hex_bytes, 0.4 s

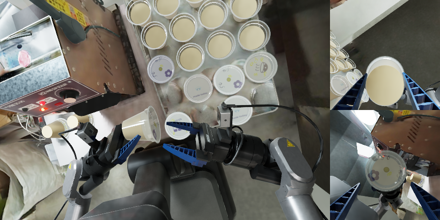R -82 463 -96, -95 -20 23, -11 92 37, 100. L -161 450 -78, 73 -31 61, 15 -80 -58, 70. Camera 719, -20 98 -7, 98 20 0

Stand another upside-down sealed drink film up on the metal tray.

8008008007F8804805000803806801800800800B6A
